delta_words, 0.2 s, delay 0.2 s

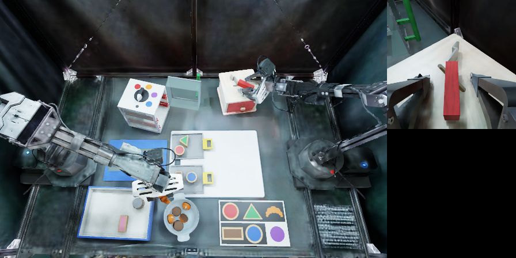R 196 756 550, -73 51 46, 53 1 85, 49. L -114 779 121, 0 100 0, -99 0 -17, 25. Camera 878, -1 91 42, 100 1 0

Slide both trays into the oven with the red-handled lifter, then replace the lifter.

R left 1 up 4 tipaway 0 open 1 L right 38 up 3 away 43 ccw 3 close 11
